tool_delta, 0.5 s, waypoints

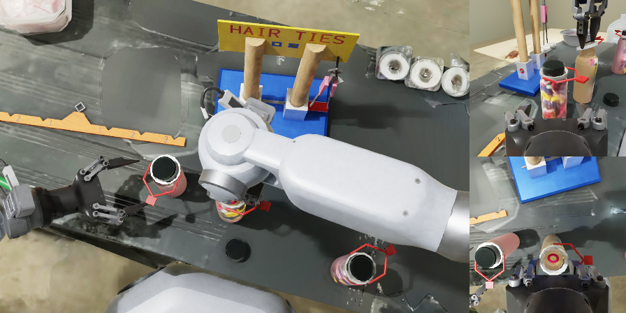R -4 960 152, -1 100 -4, 93 0 -37, 51. L -169 1032 186, 85 42 31, 34 0 -94, 80. Camera 1134, 0 98 22, 100 0 0

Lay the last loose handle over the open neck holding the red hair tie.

R492499505500524500459 L500500500500500500501
